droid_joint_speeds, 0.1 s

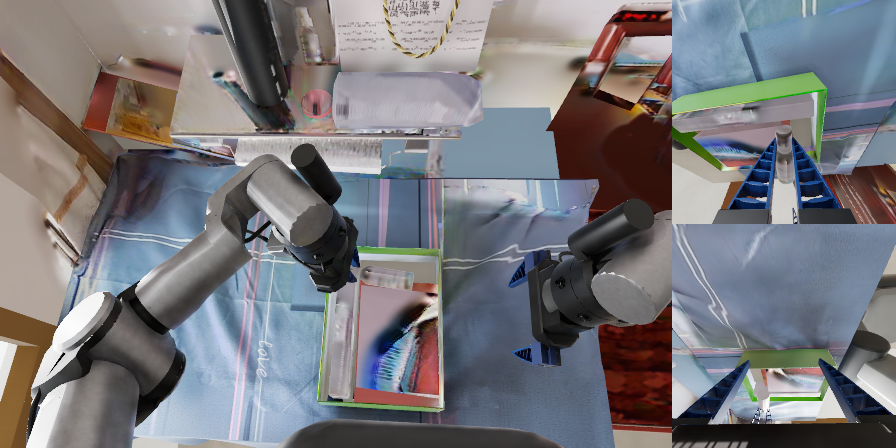R joints -39 -71 42 -110 -80 73 44, 325 -216 154, 1 25 -97, -100 2 -1, 100. L joints -55 27 -42 -77 63 85 -35, 403 38 117, -5 -25 -97, 99 -17 -1, 19. Camera 144 -11 935, 39 10 -92, 5 -100 -8

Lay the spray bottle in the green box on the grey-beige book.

[0.00, 0.00, 0.00, 0.00, 0.00, 0.00, 0.00, 0.00, -0.24, -0.35, -0.09, 0.33, -0.21, -0.02, -0.44, 0.92]
